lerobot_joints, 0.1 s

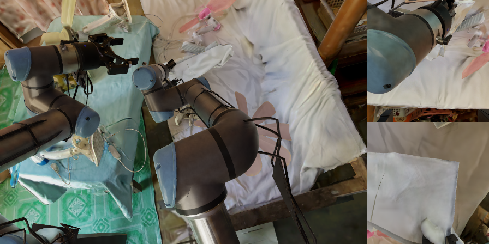R joints 120 -32 73 -165 -111 -18, 742 92 93, 62 -5 -78, -50 74 -45, 20. L joints 67 -78 119 -188 -112 14, 609 149 393, 57 -66 -49, 76 66 0, 88. Camera 133 -114 1030, 37 10 -92, 12 -99 -6
{"right_j1.pos": 119.8, "right_j2.pos": -31.9, "right_j3.pos": 73.0, "right_j4.pos": -164.5, "right_j5.pos": -110.9, "right_j6.pos": -17.8, "right_grip.pos": 23, "left_j1.pos": 66.8, "left_j2.pos": -77.9, "left_j3.pos": 118.5, "left_j4.pos": -188.3, "left_j5.pos": -112.3, "left_j6.pos": 13.9, "left_grip.pos": 100}

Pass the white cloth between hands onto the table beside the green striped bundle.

{"right_j1.pos": 113.3, "right_j2.pos": -38.5, "right_j3.pos": 78.5, "right_j4.pos": -163.2, "right_j5.pos": -100.7, "right_j6.pos": -13.6, "right_grip.pos": 0, "left_j1.pos": 66.8, "left_j2.pos": -77.9, "left_j3.pos": 118.5, "left_j4.pos": -188.3, "left_j5.pos": -112.3, "left_j6.pos": 13.9, "left_grip.pos": 100}
